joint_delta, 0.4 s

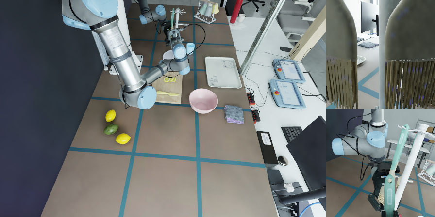R joints 39 -56 85 5 132 3, 392 -17 291, -15 93 -34, 95 23 20, 14. L joints -22 -107 -112 20 -278 160, 409 141 132, 47 -81 -36, -87 -50 0, 20. Camera 405 -1138 1005, -4 57 -82, 100 8 1

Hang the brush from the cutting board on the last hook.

R439528493575296665487 L500500500500500500481
